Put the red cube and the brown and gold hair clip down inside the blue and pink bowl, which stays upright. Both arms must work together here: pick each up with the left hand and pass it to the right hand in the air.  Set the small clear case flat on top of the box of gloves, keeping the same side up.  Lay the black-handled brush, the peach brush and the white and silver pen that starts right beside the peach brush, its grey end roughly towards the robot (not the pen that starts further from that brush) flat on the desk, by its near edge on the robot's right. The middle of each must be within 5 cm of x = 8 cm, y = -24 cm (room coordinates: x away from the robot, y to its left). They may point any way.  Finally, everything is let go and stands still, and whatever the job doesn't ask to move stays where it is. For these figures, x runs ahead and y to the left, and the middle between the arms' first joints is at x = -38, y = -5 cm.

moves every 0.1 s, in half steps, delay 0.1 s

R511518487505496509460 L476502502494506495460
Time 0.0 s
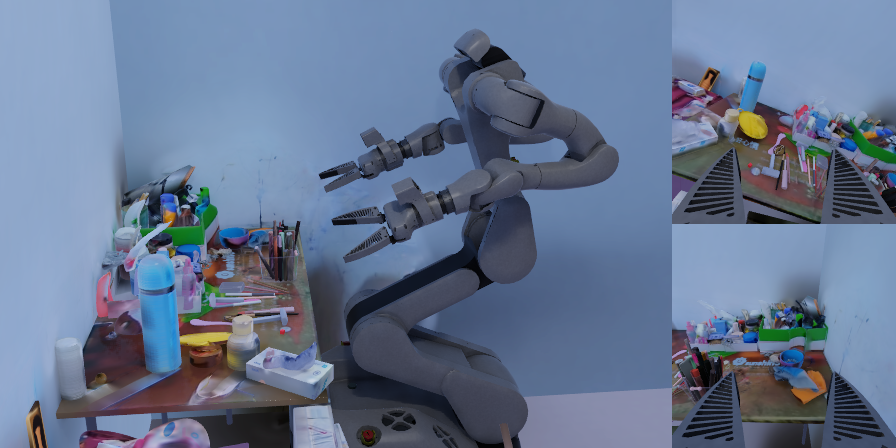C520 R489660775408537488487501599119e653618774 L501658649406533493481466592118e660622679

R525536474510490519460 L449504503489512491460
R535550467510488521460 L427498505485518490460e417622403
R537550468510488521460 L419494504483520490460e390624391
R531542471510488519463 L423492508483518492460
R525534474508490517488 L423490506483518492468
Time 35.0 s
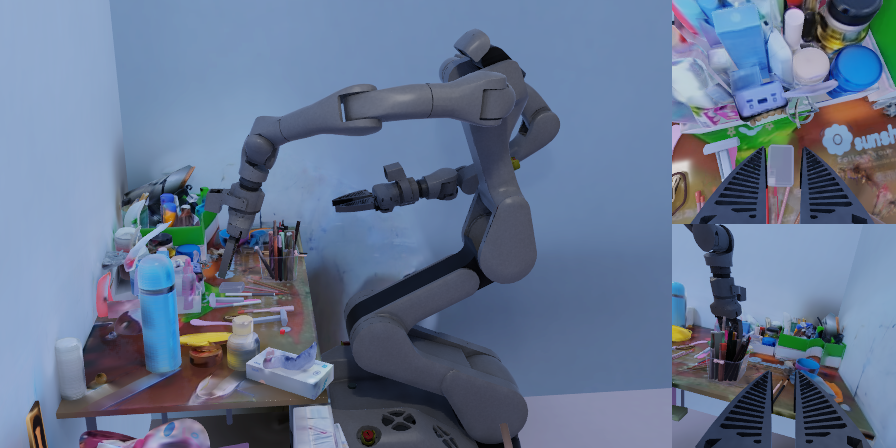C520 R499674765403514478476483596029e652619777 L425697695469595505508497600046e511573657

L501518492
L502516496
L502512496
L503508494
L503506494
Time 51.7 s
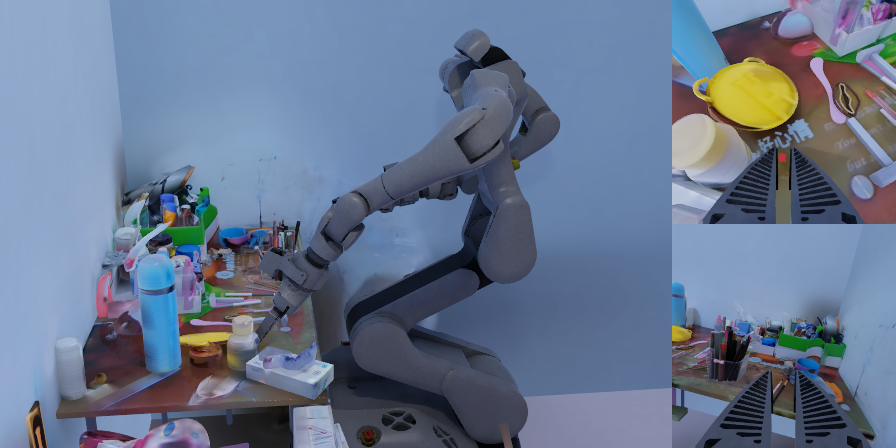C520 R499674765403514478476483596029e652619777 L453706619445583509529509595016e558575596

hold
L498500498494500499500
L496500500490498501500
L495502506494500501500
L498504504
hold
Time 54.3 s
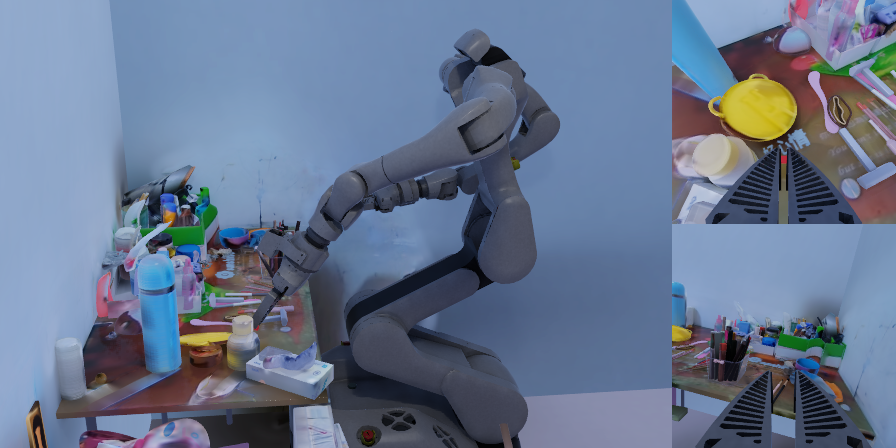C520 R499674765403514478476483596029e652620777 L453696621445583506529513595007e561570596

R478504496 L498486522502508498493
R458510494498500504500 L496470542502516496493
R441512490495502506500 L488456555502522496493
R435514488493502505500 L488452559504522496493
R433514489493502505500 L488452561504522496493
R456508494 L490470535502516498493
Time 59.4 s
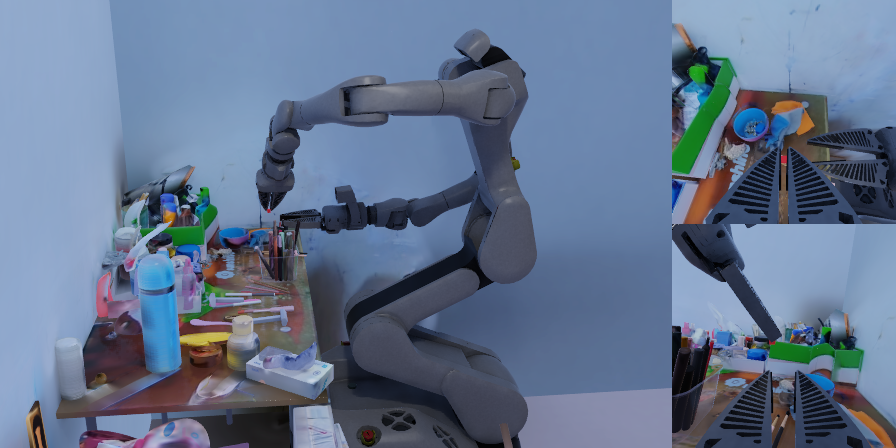C520 R460684759402501481481489598029e621650772 L450672752483577561597504523007e515566644

L506528517500504496493e493530513
L507526511500504496493
L505522509
L503518508500502498493
L503516506
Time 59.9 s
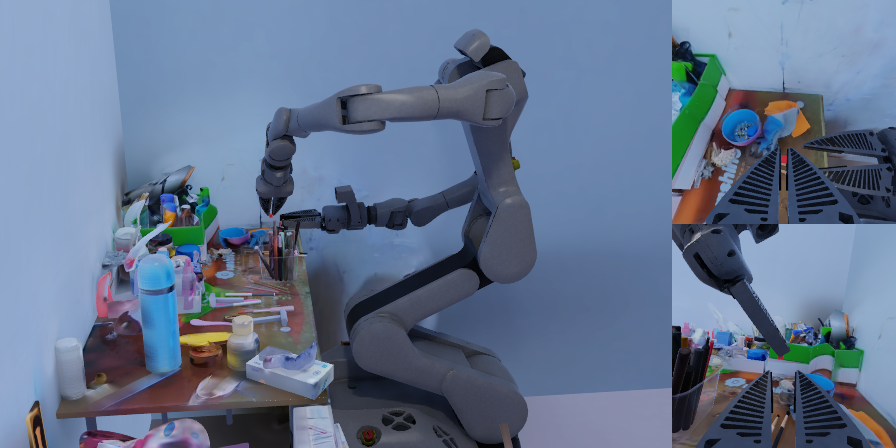C520 R460684759402501481481489598029e621650772 L451677756486577562598502520007e513570647

L503514506500504498493
L503514506
L503514506
L504512504500502498493
L502508502
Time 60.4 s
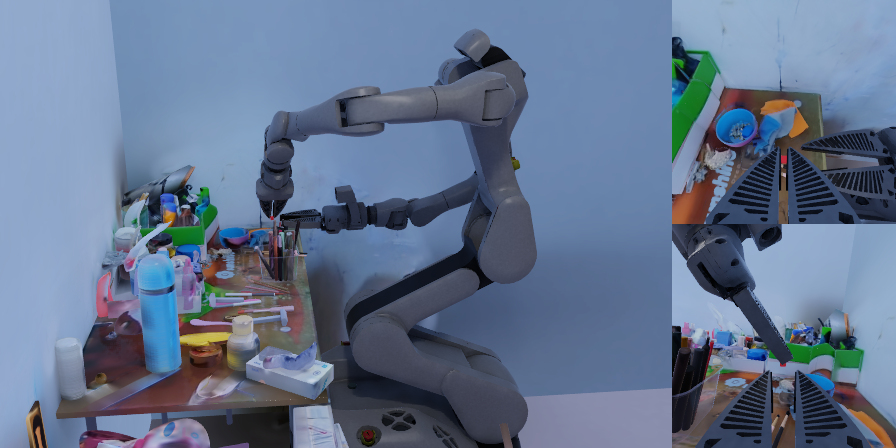C520 R460684759402501481481489598029e621650772 L452679757489578562598500518007e512572649

L500506502
L502504500
L502504500
L502504500
hold
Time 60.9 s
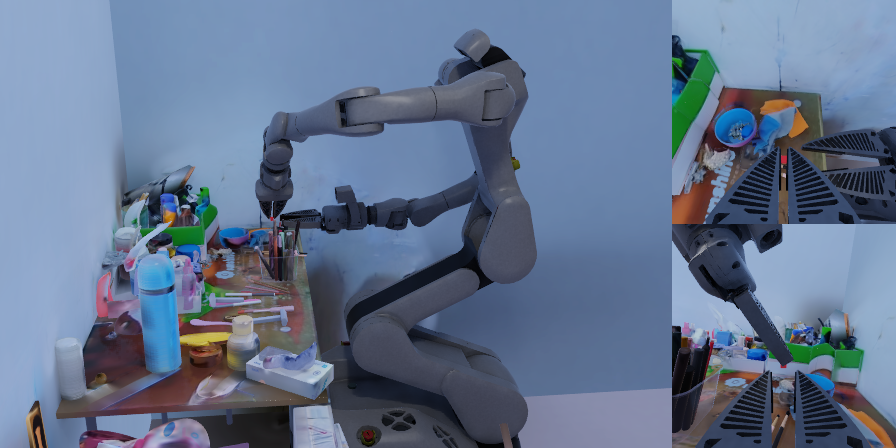C520 R460684759402501481481489598029e621650772 L452679757489578562598500518007e512572650

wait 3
R484502496
R473504493
R478504496
R480504498
R480504496
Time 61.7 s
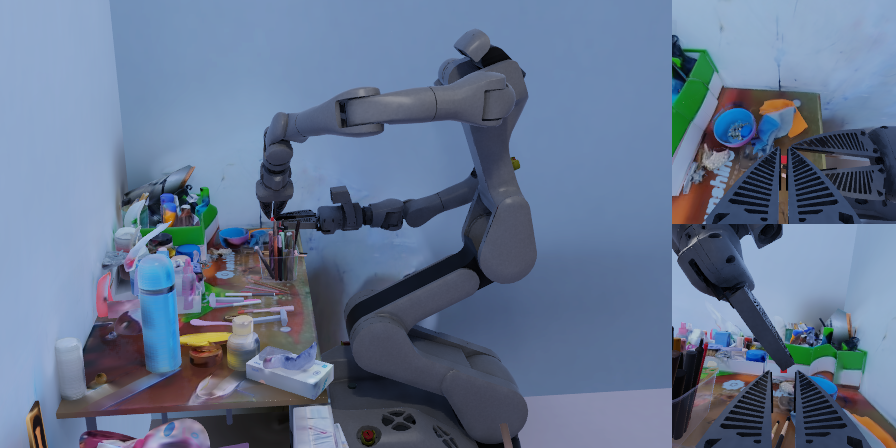C520 R456684758402501481481489598029e618652771 L452680757489578562598500518007e512572650

R482504496
R486504497
R490504497
R492502497
R490504499
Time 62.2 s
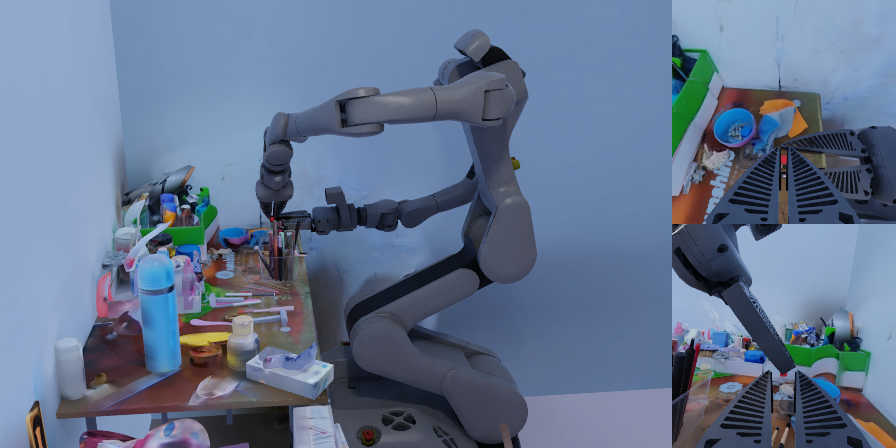C520 R453684758402501481481489598029e615653771 L452680757489578562598500518007e512572650

R490504499
R492504497
R496502498
R496504498
hold
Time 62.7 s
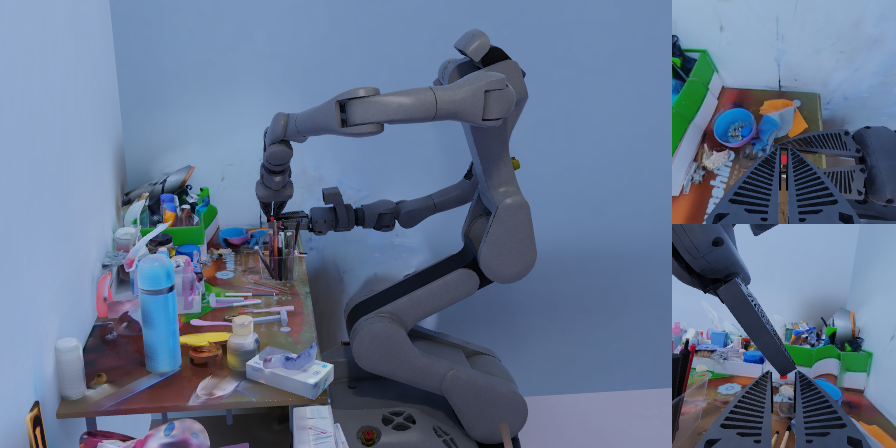C520 R451684757402501481481489598029e614654770 L452680757489578562598500518007e512572650

hold
R500502500498500500471
R500502500498500500471
R500500500498500500490
R500500500498500500492
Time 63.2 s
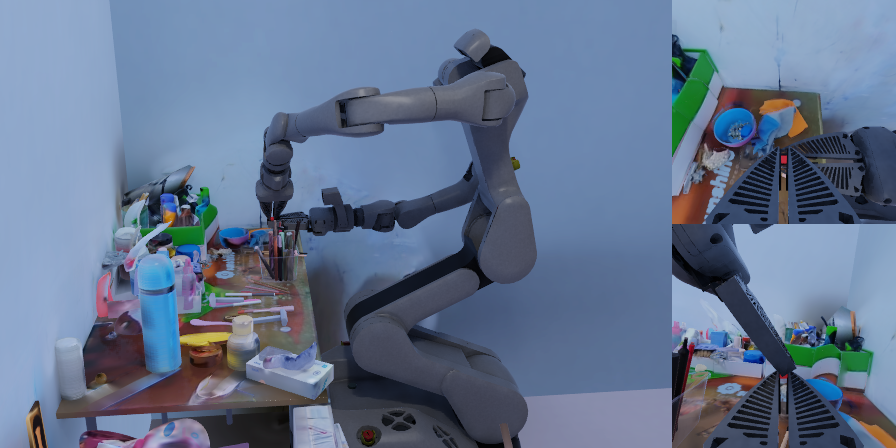C520 R451685757402501481482489598009e613654770 L452680757489578562598500518007e512572650

R500500500500500500492
R500500500500500500492
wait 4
L500500500500500500515
L500500500500500500515
L500500500500500500514
hold
hold
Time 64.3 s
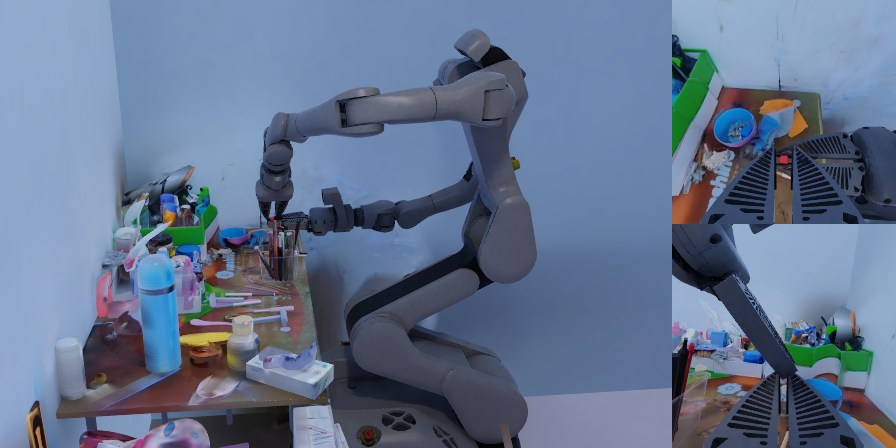C520 R451685757402501481482489598009e613654770 L452680757489578562598500518020e512572649

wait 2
L502476482
L506454464
L494436457506490503500
L486428462509480507500
L485442468507482507500
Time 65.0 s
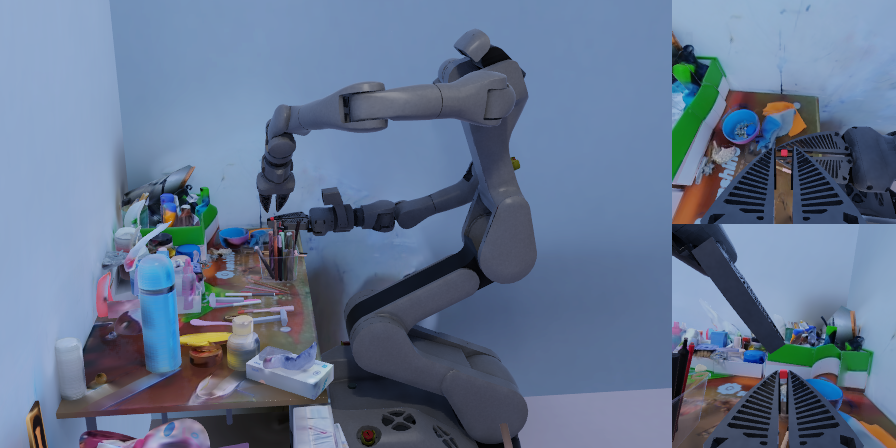C520 R451685757402501481482489598009e613654770 L452671752486576564598500521021e515568642

L482454456506480505517
L475458443506474503517e533506431
L481468452504478502510e528510444
R487502509503500492492 L492496443500484496500
R474504516505500486492 L495502431497486494500
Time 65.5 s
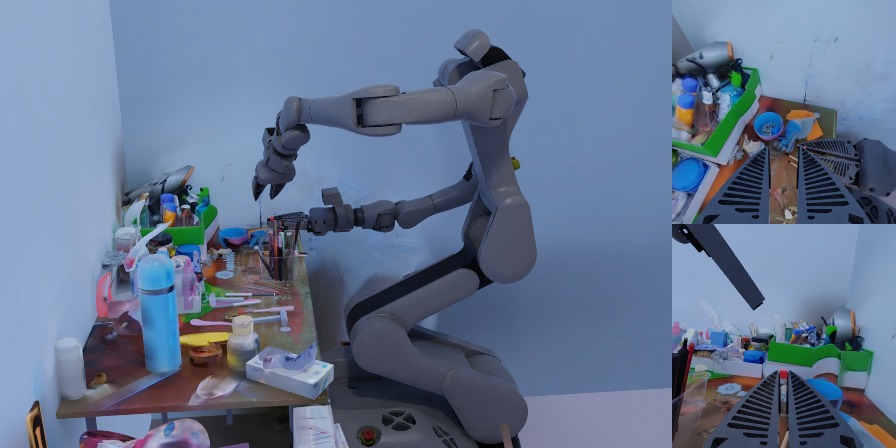C520 R450685757402502481481489598009e613654770 L448661742472572564592502538036e521567628

R467502525508500483492 L488498420497484494500
R478500518505500490492 L491496451498490498500
R474498520505502488492 L491498449496490498500
R465504525508502481492 L492500437495488493500
R457500532510502477492 L488500420495486493500
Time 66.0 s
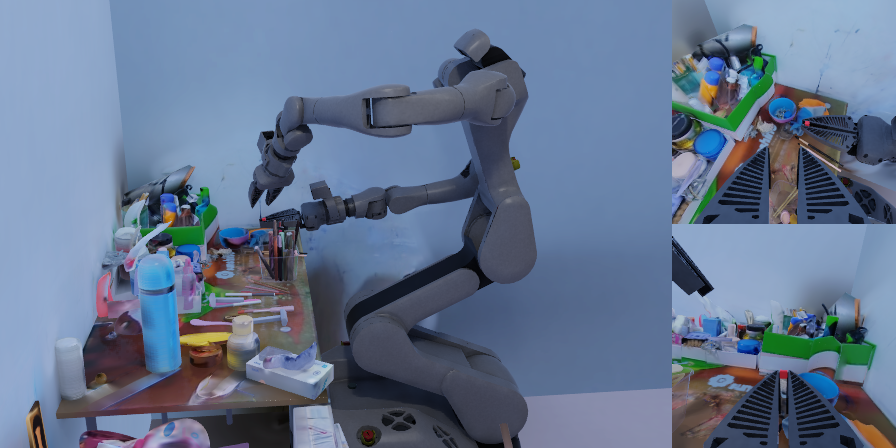C520 R444687761403515482480488597009e611655771 L446661728469574559588499547037e526566621

R472498521507502487492 L493500449496490496500e516508477
R470496523507502487492 L495500449498490496500e518510476
R463504528510500481492 L496506435497488494500
R454498534512500479492 L492506419495486493500
R470494523507502489492 L495500449496490496500
